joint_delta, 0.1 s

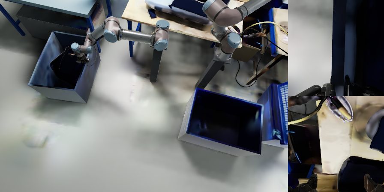R joints 44 -127 111 -94 -70 -41, 373 -369 1140, 47 0 -88, 2 100 1, 87. L joints 188 -6 50 -131 -95 95, -226 1072 402, 10 -4 -99, -7 100 -4, 20. Camera -1162 218 2044, 39 7 -92, 24 -97 3

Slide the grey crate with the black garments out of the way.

R500500500500500500501 L500505485505499500480
